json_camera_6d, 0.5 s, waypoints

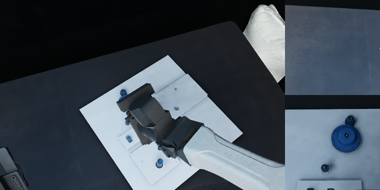R -1 104 716, -39 -10 92, 81 -52 28, 9. L -298 180 520, -27 -28 92, 92 -34 17, 74. Camera 755, 1 -46 -89
{"right": {"position": [-0.001, 0.104, 0.716], "rotation": [-0.447, -0.849, -0.283, 0.806, -0.519, 0.284], "gripper": 0.009}, "left": {"position": [-0.298, 0.180, 0.520], "rotation": [-0.266, -0.896, -0.355, 0.925, -0.341, 0.170], "gripper": 0.074}}

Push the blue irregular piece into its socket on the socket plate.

{"right": {"position": [-0.005, 0.103, 0.721], "rotation": [-0.470, -0.818, -0.332, 0.802, -0.553, 0.225], "gripper": 0.000}, "left": {"position": [-0.298, 0.180, 0.520], "rotation": [-0.266, -0.897, -0.354, 0.925, -0.340, 0.168], "gripper": 0.074}}
